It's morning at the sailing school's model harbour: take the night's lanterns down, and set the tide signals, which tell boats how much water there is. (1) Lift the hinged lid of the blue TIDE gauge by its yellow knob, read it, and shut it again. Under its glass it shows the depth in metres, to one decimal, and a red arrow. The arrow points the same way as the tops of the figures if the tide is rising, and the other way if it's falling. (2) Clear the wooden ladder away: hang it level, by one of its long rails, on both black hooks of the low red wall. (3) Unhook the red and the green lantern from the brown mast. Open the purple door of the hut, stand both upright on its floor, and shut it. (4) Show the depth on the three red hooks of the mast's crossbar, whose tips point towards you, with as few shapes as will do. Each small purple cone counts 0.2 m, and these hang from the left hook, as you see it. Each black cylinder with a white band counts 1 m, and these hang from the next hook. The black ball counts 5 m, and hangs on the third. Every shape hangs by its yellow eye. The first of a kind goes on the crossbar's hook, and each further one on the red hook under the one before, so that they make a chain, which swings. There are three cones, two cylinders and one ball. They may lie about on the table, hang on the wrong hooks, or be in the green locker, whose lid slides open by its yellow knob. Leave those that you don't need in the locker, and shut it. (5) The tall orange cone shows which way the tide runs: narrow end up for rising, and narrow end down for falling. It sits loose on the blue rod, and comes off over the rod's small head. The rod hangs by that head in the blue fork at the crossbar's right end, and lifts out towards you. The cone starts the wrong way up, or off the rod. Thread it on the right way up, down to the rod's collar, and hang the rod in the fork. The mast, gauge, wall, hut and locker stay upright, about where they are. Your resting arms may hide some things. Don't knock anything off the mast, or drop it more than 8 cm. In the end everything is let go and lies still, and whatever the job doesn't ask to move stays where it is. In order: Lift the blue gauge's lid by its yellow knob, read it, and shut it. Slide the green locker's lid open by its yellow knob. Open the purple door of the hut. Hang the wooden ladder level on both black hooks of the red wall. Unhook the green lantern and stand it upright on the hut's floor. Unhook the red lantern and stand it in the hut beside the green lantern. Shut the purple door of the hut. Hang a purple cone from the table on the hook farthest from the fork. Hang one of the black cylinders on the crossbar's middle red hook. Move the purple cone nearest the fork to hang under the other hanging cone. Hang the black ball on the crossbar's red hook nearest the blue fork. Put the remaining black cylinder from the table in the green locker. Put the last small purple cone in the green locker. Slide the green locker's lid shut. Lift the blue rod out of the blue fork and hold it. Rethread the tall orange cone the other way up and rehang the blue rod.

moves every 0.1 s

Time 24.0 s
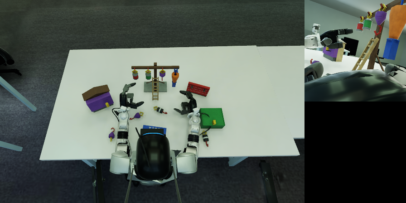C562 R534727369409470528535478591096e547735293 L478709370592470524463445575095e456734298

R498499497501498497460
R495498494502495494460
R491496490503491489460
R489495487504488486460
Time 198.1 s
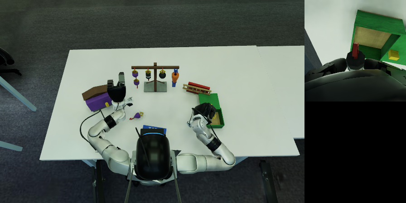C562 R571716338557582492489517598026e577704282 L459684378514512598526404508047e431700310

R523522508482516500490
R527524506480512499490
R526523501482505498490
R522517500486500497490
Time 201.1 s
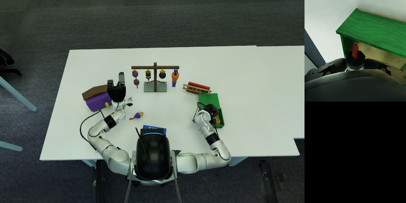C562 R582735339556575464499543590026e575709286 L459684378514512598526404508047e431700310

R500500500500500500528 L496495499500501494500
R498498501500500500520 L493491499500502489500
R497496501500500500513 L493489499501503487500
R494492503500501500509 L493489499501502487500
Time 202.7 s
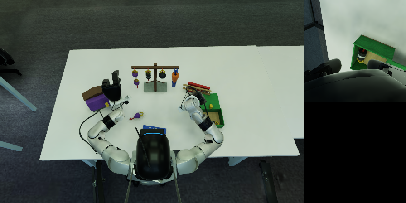C562 R556713345538584461486547587043e568700305 L455679378518509598507401508047e431701309

R474496496493500509500
R473499496493500509500
R468500495493499511500
R459494496494499513500
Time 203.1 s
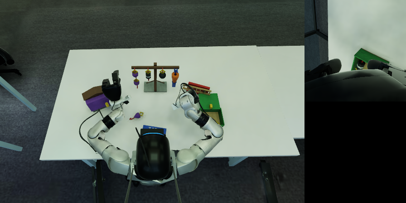C562 R545709344528586458479548585043e566692309 L455679378518509598507401507047e431701309

R472500496494499509500
R472503497495499509500
R467503498496499511500
R458499500497498514500e482490515
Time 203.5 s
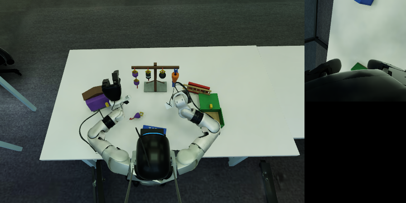C562 R534709343519588456471548583043e561689313 L455679378518509598507401507047e431701309

R458502502498499514500
R458507503498499514500
R459509505499499514500
R460509508501499515500e481500511
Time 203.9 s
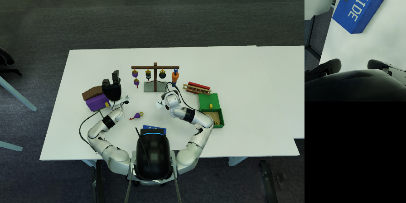C562 R519710344505589455460543581043e554689318 L455679378518509598507401507047e431701309

R462511510502500514500e482501510
R462515509501500514500
R462518510503500513500
R463519511504501513500
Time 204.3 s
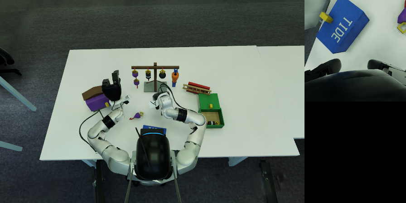C562 R506716347490590457452533581043e548692321 L455679378518509598507401507047e431701309

R464517513506502513500
R477510510505502508500
R479511510506502507500
R474516510507502508500
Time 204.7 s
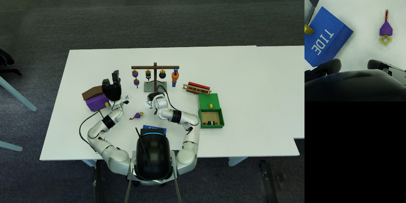C562 R497721350479590463451523584043e542698323 L455679378518509598507401507047e431701309

R467523510507502510500
R479513509506502506500
R482512508506502505500
R481513507507502504500
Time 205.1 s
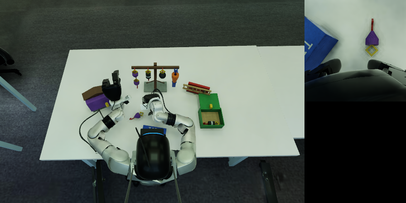C562 R489728353470590469452514586043e537705322 L455679378518509598507401507047e431701309

R478516505506502505500
R483513505506502503500
R487509503505501502500
R489507502504500502500
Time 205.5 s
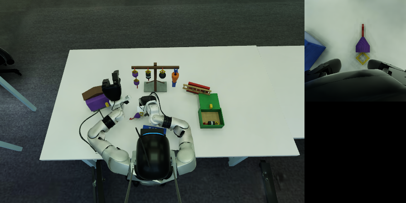C562 R484732354465590474454507588043e533710321 L455679378518509598507401507047e431701309

R489507501504500501500
R489507500503499501500
R490505500503499501500
R490506499503499501500
